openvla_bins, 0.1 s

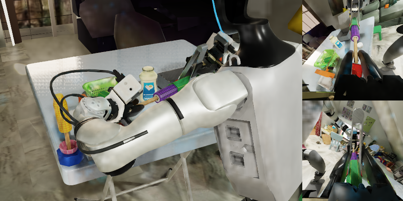R 115 -88 931, -73 32 -61, -62 -69 38, 34. L -33 12 867, 57 -6 82, 62 69 -38, 9. Camera 571, 0 -87 -48

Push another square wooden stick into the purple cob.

129 128 128 128 128 128 0 127 129 127 128 128 128 0
